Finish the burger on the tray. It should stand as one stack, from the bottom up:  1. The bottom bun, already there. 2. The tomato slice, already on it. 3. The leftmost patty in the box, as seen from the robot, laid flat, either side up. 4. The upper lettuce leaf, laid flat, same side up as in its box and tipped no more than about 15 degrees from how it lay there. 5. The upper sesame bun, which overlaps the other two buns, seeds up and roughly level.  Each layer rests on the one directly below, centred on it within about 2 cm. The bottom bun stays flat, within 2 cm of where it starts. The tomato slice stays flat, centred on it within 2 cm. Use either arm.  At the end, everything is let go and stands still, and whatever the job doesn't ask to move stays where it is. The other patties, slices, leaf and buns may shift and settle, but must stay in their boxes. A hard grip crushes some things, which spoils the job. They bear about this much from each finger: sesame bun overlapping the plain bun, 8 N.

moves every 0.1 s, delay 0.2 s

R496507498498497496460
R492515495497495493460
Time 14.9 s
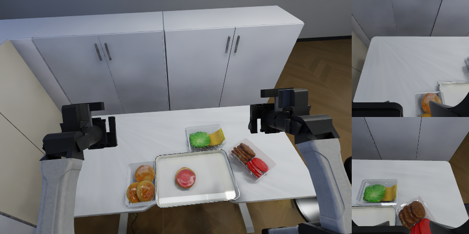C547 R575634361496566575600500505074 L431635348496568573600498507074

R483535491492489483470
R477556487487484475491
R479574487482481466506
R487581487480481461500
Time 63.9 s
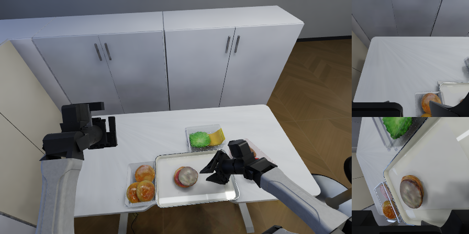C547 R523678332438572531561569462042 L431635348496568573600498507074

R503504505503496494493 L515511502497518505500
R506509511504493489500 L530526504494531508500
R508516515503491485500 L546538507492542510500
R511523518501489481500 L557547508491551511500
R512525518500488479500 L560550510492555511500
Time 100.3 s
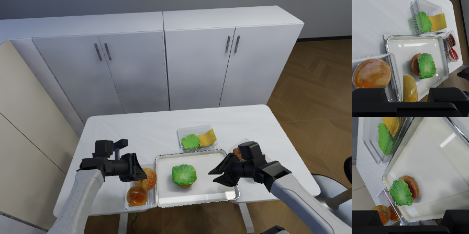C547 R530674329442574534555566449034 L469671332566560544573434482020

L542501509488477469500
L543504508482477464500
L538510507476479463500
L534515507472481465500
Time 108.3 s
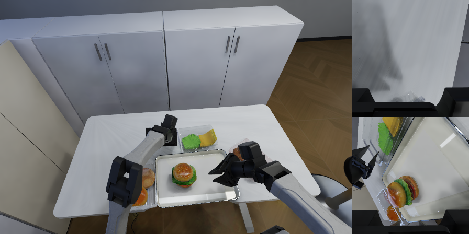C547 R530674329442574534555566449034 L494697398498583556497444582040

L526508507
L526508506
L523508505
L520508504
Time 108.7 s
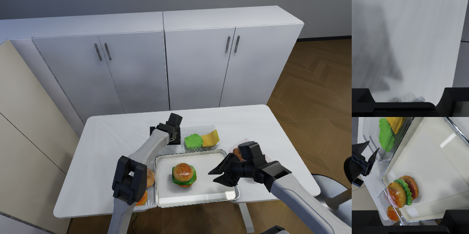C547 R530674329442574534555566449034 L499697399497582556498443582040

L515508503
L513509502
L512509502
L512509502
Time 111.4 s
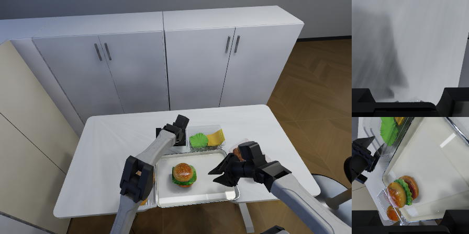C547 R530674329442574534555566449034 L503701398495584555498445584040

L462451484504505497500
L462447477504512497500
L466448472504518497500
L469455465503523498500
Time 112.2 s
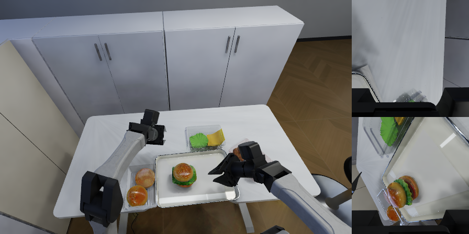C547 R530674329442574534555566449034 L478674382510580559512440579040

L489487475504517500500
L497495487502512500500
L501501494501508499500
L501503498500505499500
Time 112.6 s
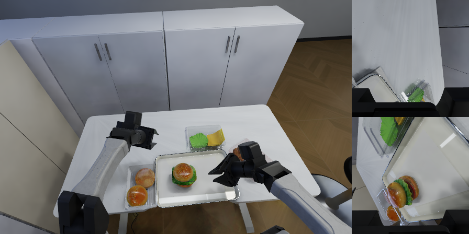C547 R530674329442574534555566449034 L472667373519577560524437573040

L500502499500503499500
hold
hold
hold
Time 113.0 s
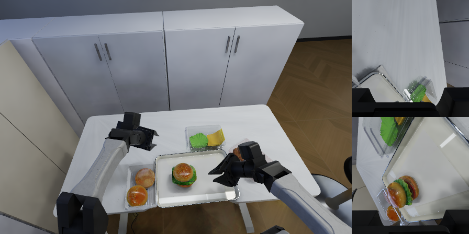C547 R530674329442574534555566449034 L473668372522578559527437573040

hold
hold
hold
hold
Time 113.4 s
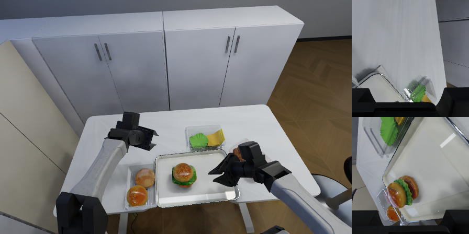C547 R530674329442574534555566449034 L473668372523577559527436572040

hold
hold
hold
hold
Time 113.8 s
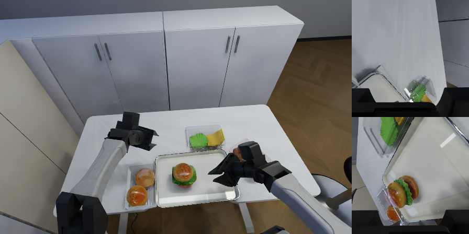C547 R530674329442574534555566449034 L473668372523577559527436572040

hold
hold
hold
hold
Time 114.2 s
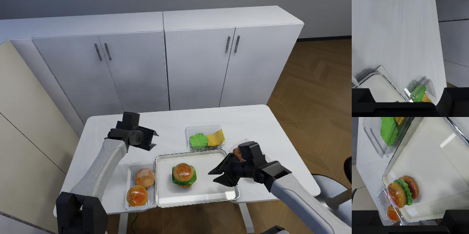C547 R530674329442574534555566449034 L473668372523577559527436572040

hold
hold
hold
hold
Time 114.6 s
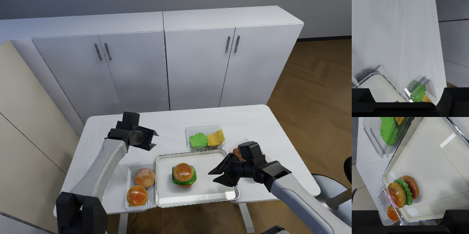C547 R530674329442574534555566449034 L473668372523577559527436572040

done
